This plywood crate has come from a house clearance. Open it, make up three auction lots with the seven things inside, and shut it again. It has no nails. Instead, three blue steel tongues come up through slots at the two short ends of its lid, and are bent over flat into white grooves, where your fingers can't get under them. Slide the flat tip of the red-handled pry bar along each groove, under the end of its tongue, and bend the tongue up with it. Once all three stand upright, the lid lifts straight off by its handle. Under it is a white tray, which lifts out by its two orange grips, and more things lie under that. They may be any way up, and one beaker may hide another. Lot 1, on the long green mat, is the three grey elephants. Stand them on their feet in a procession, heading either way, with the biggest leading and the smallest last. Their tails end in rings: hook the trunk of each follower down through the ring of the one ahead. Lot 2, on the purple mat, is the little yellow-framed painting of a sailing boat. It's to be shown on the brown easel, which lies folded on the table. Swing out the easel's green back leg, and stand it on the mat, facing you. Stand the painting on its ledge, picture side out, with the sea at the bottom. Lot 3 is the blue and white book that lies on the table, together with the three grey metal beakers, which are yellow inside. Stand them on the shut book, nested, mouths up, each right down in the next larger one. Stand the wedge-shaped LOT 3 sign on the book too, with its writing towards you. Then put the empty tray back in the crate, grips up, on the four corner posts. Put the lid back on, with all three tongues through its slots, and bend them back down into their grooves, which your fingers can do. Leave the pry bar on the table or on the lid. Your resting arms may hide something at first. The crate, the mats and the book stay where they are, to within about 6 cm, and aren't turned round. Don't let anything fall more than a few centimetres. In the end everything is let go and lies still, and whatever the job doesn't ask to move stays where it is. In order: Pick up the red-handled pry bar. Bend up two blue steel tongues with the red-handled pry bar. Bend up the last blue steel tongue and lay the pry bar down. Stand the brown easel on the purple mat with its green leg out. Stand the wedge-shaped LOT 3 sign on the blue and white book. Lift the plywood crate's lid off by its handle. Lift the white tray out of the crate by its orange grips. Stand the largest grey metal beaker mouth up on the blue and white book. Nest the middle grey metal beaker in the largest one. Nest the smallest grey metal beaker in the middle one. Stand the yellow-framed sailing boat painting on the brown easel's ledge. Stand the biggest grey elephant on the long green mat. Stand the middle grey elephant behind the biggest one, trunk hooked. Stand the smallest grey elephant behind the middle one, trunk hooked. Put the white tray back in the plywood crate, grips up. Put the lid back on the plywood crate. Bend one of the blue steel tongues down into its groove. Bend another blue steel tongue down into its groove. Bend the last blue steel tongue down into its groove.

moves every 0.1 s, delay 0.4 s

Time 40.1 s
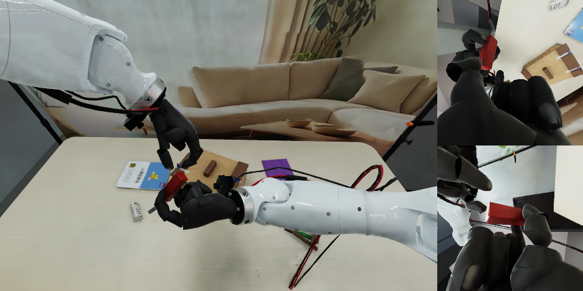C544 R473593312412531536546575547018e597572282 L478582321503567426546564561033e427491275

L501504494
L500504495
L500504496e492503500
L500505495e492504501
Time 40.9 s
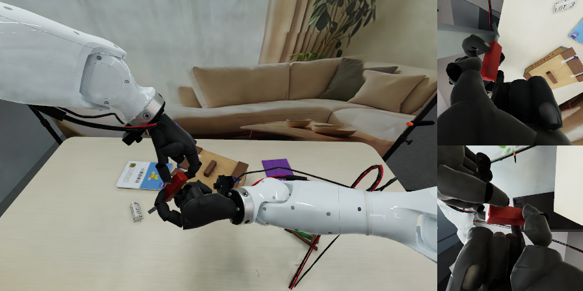C544 R473593312412531536546575547018e597572282 L478586316503567426546565561033e422493274

hold
L501500500500500501472
L500500500500500501472
L500500500500500500490
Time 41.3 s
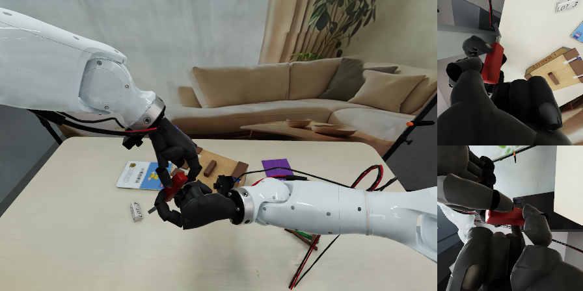C544 R473593312412531536546575547018e597572282 L478587315503567426546565561033e421493274

L500500500500500500490
L500500500500500500490
hold
hold
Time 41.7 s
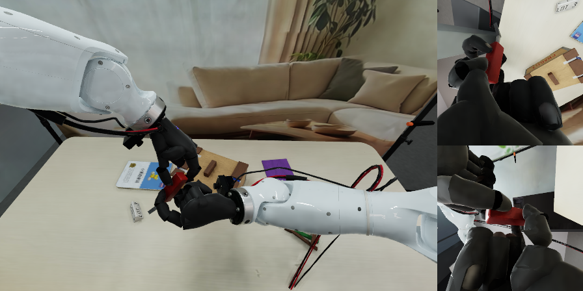C544 R473593312412531536546575547018e597572282 L478587315503567426546565561021e422493274

hold
hold
R500500500500500500519
R500500500500500500519
R500500500500500500509
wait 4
R514497496
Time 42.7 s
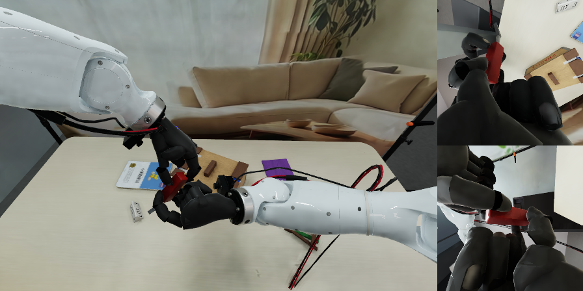C544 R473593312412531536546575547029e599571281 L478587315503567426546565561021e421493274

R528495493500500498500
R534494492
R528505503501502495500 L501502504501496500490
R522518515502503491500 L503504508502493499490
R520523520503503490500 L503505508502492499490
R512513513502502494500 L501503504500495500490
R512514513502502494500 L502505505501493500490
